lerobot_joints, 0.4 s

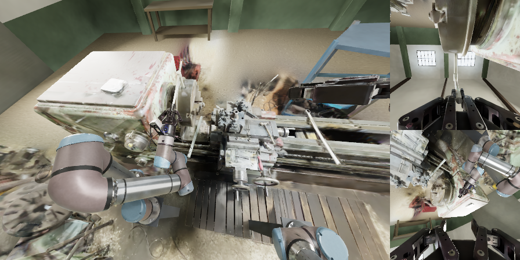R joints 101 -115 72 -98 -53 -4, 280 -99 968, 50 71 -50, -65 69 32, 60. L joints 29 -87 134 -256 -32 26, 491 303 669, 96 0 27, 0 100 0, 13. Camera 31 77 1162, 54 14 -83, 14 -99 -7
{"right_j1.pos": 100.6, "right_j2.pos": -114.5, "right_j3.pos": 71.8, "right_j4.pos": -97.8, "right_j5.pos": -52.8, "right_j6.pos": -3.7, "right_grip.pos": 68, "left_j1.pos": 29.3, "left_j2.pos": -86.9, "left_j3.pos": 133.5, "left_j4.pos": -255.5, "left_j5.pos": -32.3, "left_j6.pos": 25.6, "left_grip.pos": 14}

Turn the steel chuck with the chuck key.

{"right_j1.pos": 100.6, "right_j2.pos": -114.5, "right_j3.pos": 71.8, "right_j4.pos": -97.8, "right_j5.pos": -52.8, "right_j6.pos": -3.7, "right_grip.pos": 69, "left_j1.pos": 30.0, "left_j2.pos": -93.7, "left_j3.pos": 132.0, "left_j4.pos": -237.1, "left_j5.pos": -31.0, "left_j6.pos": 17.0, "left_grip.pos": 0}
